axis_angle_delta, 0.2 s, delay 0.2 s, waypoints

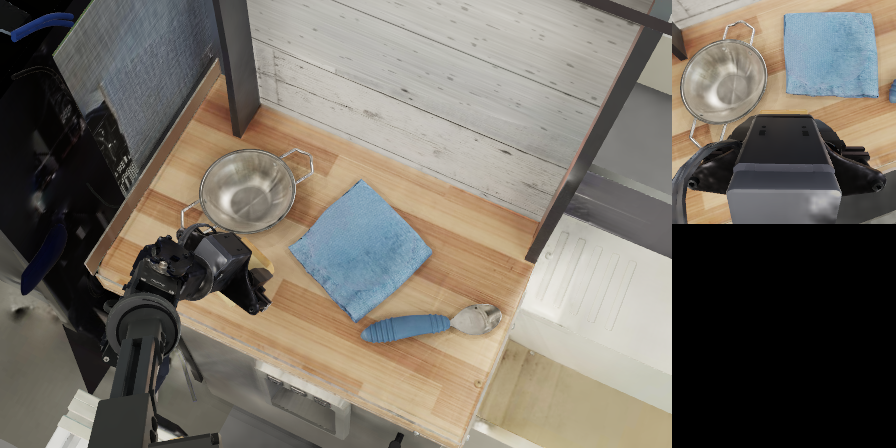R 237 94 66, 54 -11 -84, -32 -95 -8, 35. Camera 3 -117 853, 36 18 -92, 45 -90 0

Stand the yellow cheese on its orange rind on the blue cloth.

position: 1.0 -1.1 0.8; rotation: 0.72 0.46 -0.52 10.6; gripper: 2.5
